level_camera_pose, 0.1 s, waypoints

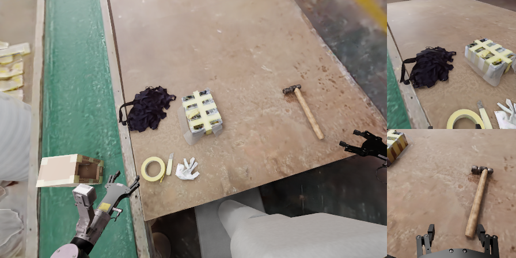R 560 600 169, -46 57 68, 83 1 55, 71. L -270 599 34, 19 56 81, 97 1 -23, 71. Camera 778, -4 94 34, 100 5 0
R640650292454557568583501555071 L432650259519556581597501477071

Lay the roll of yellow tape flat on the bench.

L435652262
